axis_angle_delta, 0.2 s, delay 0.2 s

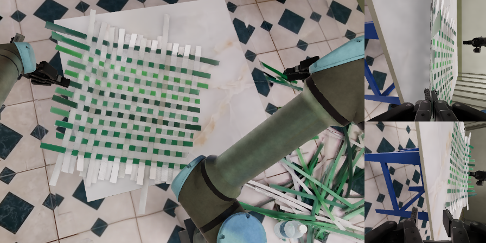R 415 -612 57, 26 83 -50, 15 47 87, 41. L 554 81 46, -36 -82 -44, -17 -40 90, 3. Camera 73 -1 981, 28 -22 -93, -29 -95 14

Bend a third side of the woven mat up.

right position: 0.0 0.0 0.0; gripper: 4.0
left position: 0.7 -10.0 -0.5; rotation: -0.80 0.30 0.52 4.2; gripper: 0.0
